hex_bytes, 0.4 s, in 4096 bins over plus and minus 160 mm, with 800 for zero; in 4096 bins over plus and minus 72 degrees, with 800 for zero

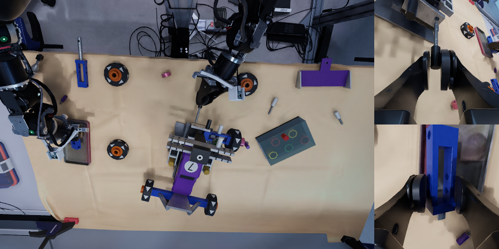R -393 638 -260, -5 88 -48, -100 -2 6, 34. L 30 587 -140, -43 25 -87, -75 -64 19, 11. Camera 679, -2 94 -34, 100 2 0

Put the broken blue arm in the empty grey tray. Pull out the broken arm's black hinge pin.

7BD84B96D7F17F2831BAC800800800800800800FFF
